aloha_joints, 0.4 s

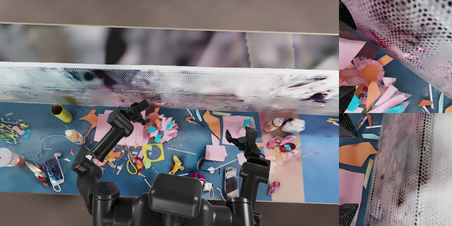R joints 11 -15 -17 -118 -1 47 33, 474 -340 219, 78 22 -59, 27 -96 0, 105. L joints -31 37 -40 -93 4 55 -35, 536 216 155, 40 -28 -87, -78 -61 -16, 92. Camera 73 27 1489, 34 2 -94, 9 -100 1
[-0.547, 0.646, -0.706, -1.621, 0.072, 0.968, -0.618, 0.88, 0.190, -0.267, -0.291, -2.053, -0.016, 0.821, 0.572, 1.00]

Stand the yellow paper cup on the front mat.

[-0.249, 0.622, -0.251, -1.916, 0.130, 1.220, -0.400, 0.88, 0.190, -0.267, -0.291, -2.053, -0.016, 0.821, 0.572, 1.00]
